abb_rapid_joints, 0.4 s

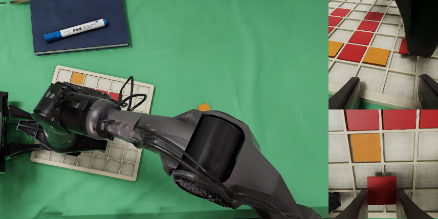R joints 62 131 -92 1 55 75, 198 91 32, -4 7 -100, -24 -97 -6, 24. L joints 13 138 -36 98 -69 8, 229 147 16, 3 -94 -34, -100 -4 2, 50. Camera 2 -6 865, 31 -12 -94, -4 -99 11
T_ROB_R: MoveAbsJ [62.4,130.7,-92.4,1.5,54.9,75.1], vmax, fine, tool0;
T_ROB_R: g_MoveTo 24.3;
T_ROB_L: MoveAbsJ [12.8,137.9,-36.5,97.7,-69.3,7.6], vmax, fine, tool0;
T_ROB_L: g_MoveTo 50.0;

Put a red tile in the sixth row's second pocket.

T_ROB_R: MoveAbsJ [64.0,130.4,-92.7,2.5,51.8,75.2], vmax, fine, tool0;
T_ROB_R: g_MoveTo 17.0;
T_ROB_L: MoveAbsJ [13.0,138.8,-37.1,96.7,-62.6,8.0], vmax, fine, tool0;
T_ROB_L: g_MoveTo 50.4;
